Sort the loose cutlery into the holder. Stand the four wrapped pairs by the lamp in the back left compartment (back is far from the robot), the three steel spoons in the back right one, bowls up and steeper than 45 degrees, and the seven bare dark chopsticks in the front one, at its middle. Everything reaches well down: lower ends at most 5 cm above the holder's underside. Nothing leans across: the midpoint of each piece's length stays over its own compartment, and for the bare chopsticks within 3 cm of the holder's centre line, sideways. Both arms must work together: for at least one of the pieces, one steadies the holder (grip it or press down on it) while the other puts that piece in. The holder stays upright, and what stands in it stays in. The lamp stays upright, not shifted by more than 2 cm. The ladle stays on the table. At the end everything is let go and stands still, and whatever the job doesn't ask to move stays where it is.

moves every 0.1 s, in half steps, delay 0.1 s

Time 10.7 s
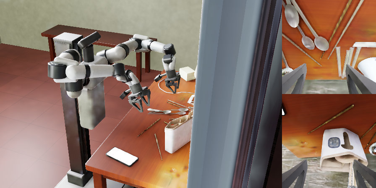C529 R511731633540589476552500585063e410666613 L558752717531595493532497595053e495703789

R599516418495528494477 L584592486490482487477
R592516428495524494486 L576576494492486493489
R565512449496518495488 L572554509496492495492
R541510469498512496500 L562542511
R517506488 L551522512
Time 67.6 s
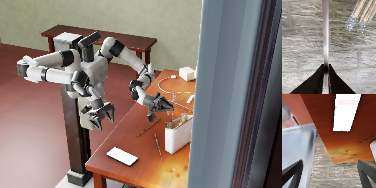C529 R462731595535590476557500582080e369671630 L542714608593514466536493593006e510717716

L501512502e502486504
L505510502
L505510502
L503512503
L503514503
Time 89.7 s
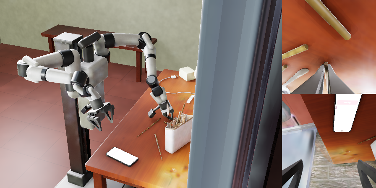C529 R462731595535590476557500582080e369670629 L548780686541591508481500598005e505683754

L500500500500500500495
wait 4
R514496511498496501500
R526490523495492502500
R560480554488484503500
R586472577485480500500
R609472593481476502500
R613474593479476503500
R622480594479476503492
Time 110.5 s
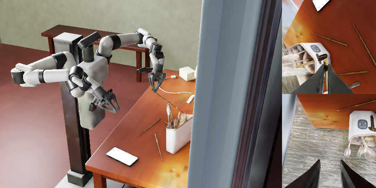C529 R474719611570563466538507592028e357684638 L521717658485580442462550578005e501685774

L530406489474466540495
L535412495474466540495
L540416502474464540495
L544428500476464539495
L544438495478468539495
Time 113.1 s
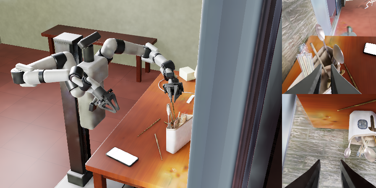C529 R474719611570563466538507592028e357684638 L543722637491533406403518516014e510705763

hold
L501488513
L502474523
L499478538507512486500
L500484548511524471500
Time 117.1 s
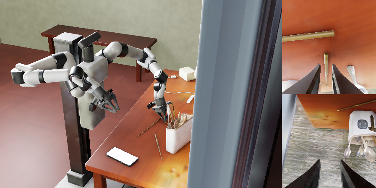C529 R474719611570563466538507592029e357684638 L539776676530591470572499569018e506716772

L498510501500502500500
L500508500
L500510500
L501510497
L500512500
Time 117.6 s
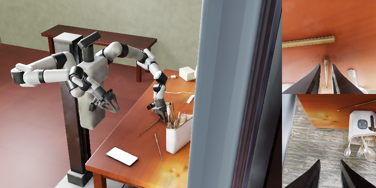C529 R474719611570563466538507592029e357684638 L539778676530591471573498569018e505717771

L497508499
L500510500
L500510500
L500512500
L500510500
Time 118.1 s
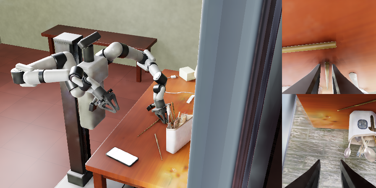C529 R474719611570563466538507592029e357684638 L539779676530591470573498568018e505718771

L500500500
hold
hold
hold
L500500500500500500482
L501500502500500500482
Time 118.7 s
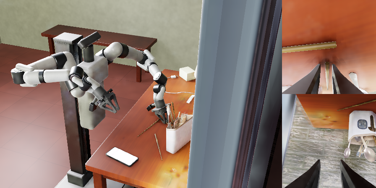C529 R475719611570563466538507592029e357684638 L538779676530591470573499568012e505719772

L503500501500500500494
L502500499500500500495
L502500499500500500495
L501502502500500500495
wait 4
L505482506
L509466516
L504436518495486509495
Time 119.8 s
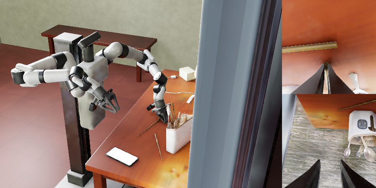C529 R475719611570563466538507592029e357684638 L538779676529591470573500568005e505717772

L505410515490472516495
L504406498488460521495
L501416487486454528495
L495420474486454533495
L498416472486454533495
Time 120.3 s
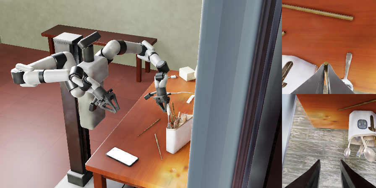C529 R475719611570563466538507592029e357684638 L537759675517592465548523585005e504705775

L499410468484456533495
L497406464483458536495
L505400463483458536495
L504398461483460536495e510486484
L502396460482464539495e511492482
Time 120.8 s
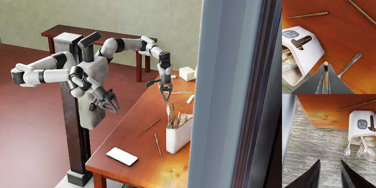C529 R475719611570563466538507592029e357684638 L537736667502589455499545589005e505697773

L500398461481464541495
L504400465482464543495
L502398466479468542495
L500402471478470543495
L499406474478470543495
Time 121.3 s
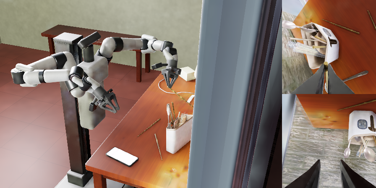C529 R475719611570563466538507592029e357684638 L540711658487577438451550572005e507694769

L503408477476468544495
L501412482473470543495
L502426479475472542495
L504440479477472541495
L503458457479474540495
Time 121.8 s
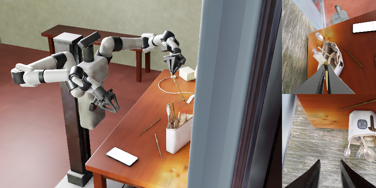C529 R475719611570563466538507592029e357684638 L542690653483555418417536542005e509692766

L503470439481474537495e527530448
L502496420486478533495e531540431
L497510409486482528495
L496550438491490519495
L490586467498498510495
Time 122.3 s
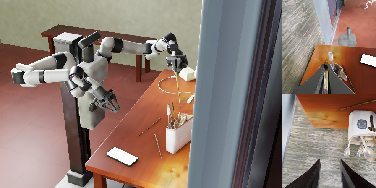C529 R475719611570563466538507592029e357684638 L545686637491537408403516516005e514699754

L496604491
L500596496
L500594500
L500596500
L498578501
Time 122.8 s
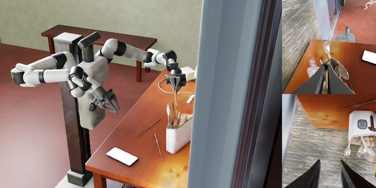C529 R475719611570563466538507592029e357684638 L545710633490537408402513516005e514712754

L496556500
L496524500
L493504499
L493498499
L493496499
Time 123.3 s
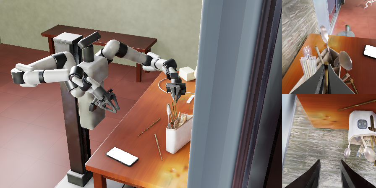C529 R475719611570563466538507592029e357684638 L545720633490537408402511515005e513717756

L496496500
L496498500
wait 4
L498500501500502500514
L497500499500502500510
L500502500500500500508
hold
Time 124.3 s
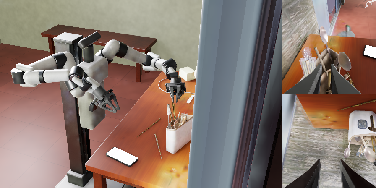C529 R475719611570563466538507592029e357684638 L545720633490537408402512516014e513717756

hold
hold
L500486511
L502472523
L495496557505508502500
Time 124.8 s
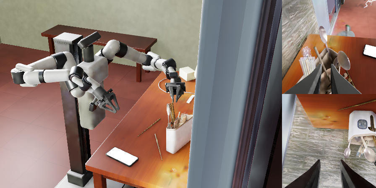C529 R475719611570563466538507592029e357684638 L545719634490537408402513516014e512717758

L488520586512516501500
L484566600518520501500
L478600602521522502500
L476612603521524502500
L474612602521524502500
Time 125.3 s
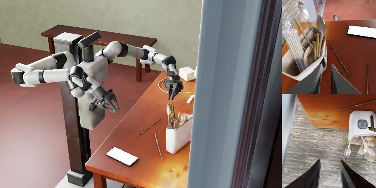C529 R475719611570563466538507592029e357684638 L540730655475547415407511534014e506712773

L473612600522524501500
L470610599522524501500
L472606594521522502505
L472606588519520503505
L478602558512514503500
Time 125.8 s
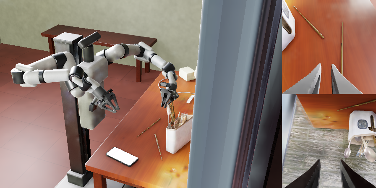C529 R475719611570563466538507592029e357684638 L533756679459561432417505555016e499711783

L482598532509508505500
L484572507503504503500
L484548494
L494522492
L499506494
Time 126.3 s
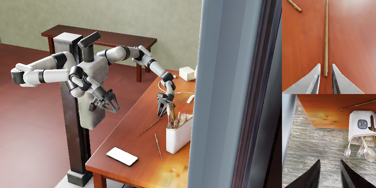C529 R475719611570563466538507592029e357684638 L529775685454565439420500560018e497717785

L503502497
L503502497
L503502497
hold
hold
L501504497
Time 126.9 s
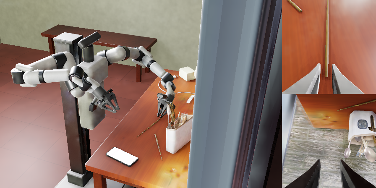C529 R475719611570563466538507592029e357684638 L529775685454564439420500560018e497718784

L499508498
L499510498501500502500
L499508498
L497508499
L496512502
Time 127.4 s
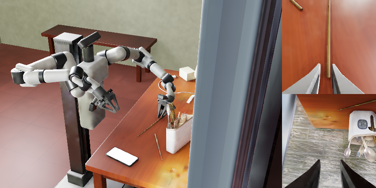C529 R475719611570563466538507592029e357684638 L529777684454564438420501560018e497719784

L496514502
L496510502
L497508499
L497510499
L496512500
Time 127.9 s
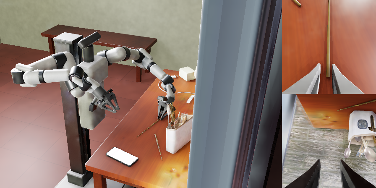C529 R475719611570563466538507592029e357684638 L529779684454564438420500560018e497720783

L496510502
L495514502
L500500500500500500500
hold
hold
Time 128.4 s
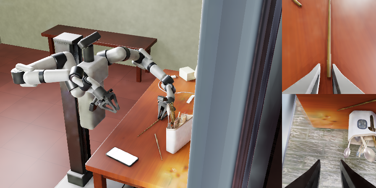C529 R475719611570563466538507592029e357684638 L530779684455564438420501560018e497721783

hold
L500502500500500500481
L500500500500500500481
L500502500500500500494
L500502500500500500495
L500502500500500500495
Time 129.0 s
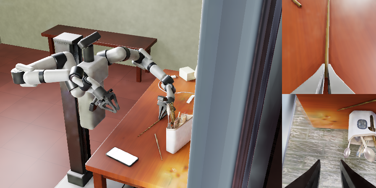C529 R475719611570563466538507592029e357684638 L529779684454564438420501560005e497720783

L500502500500500500495
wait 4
L502484504
L505466506
L521428497498508486495
L540400491497514469495
L552386479494522452495
L549396473496528447495
L543400470496530447495
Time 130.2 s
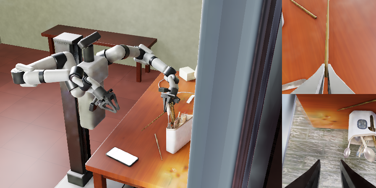C529 R475719611570563466538507592029e357684638 L538763682464572440428520567005e499714783

L540392462496532447495
L542388466498530446495
L537386466498530446495
L532386464500532447495
L527384464503530448495
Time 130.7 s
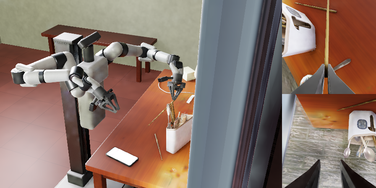C529 R475719611570563466538507592029e357684638 L549739675486583445464547581005e505710776

L523382463505530447495
L519380465504532446495
L518384466507532447495
L516388467509532448495
L512388464511530447495e508420448
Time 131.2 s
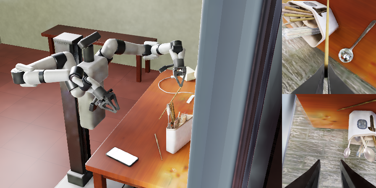C529 R475719611570563466538507592029e357684638 L556713666511586450510549587005e511702764

L509388465511530447495e500410452
L504392465513530446495
L503400463514530448495
L486422449514528452495
L472440438513526455495e490450454
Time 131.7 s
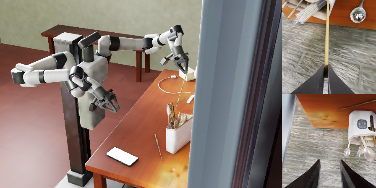C529 R475719611570563466538507592029e357684638 L561691659537581454549524583005e512688750

L447466421511526460495e491464460
L434478411507522466495
L432504412502518475495
L438524420500516480495
L462556454500510491495
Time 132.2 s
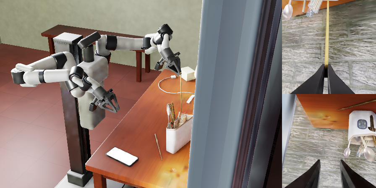C529 R475719611570563466538507592029e357684638 L550686640553570452567500574005e513685740

L483580481e511546510
L496592495e509552520
L503590503
L501588502
L498590501
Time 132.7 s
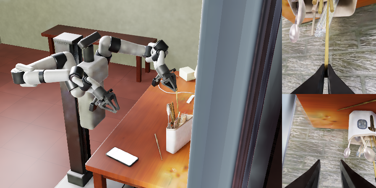C529 R475719611570563466538507592029e357684638 L546707634553568450570498572005e515697740

L498570501
L498550501
L496520502
L494500501
L498492501
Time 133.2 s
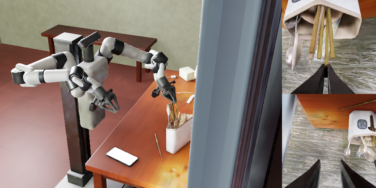C529 R475719611570563466538507592029e357684638 L546721634552569451570499572005e516708742

L498492501
L498492501
L498492501
L497494499
L497494499
L497496499
hold
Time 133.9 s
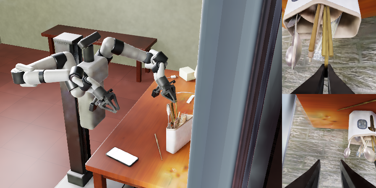C529 R475719611570563466538507592029e357684638 L546721635553569450569499572005e516708742

hold
hold
L500500500500500500514
L500500500500500500510
L500500500500500500508
hold
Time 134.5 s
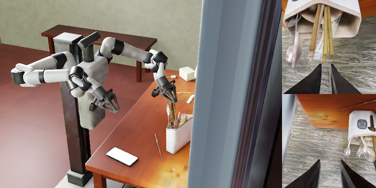C529 R475719611570563466538507592029e357684638 L546721635553569450570499572014e515707742

hold
hold
L490494511
L477488521
L454482549502504495500
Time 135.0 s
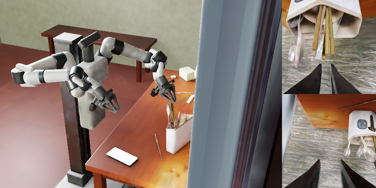C529 R475719611570563466538507592029e357684638 L544720635551569449570500571014e515708744

L442480572503504492500
L461544559507520481500
L496608539511532471500
L493662527523542488500
L478656519529546500500
